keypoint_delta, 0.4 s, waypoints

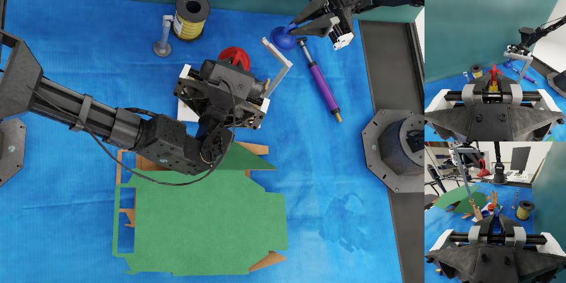R 338 725 500, -89 20 -41, -41 2 91, 6. L 175 637 346, 35 26 90, 94 -3 -35, 7. Camera 892, 20 93 30, 98 -21 0

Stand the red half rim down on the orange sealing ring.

R500500500498500506503500494 L537585493414562500425558483
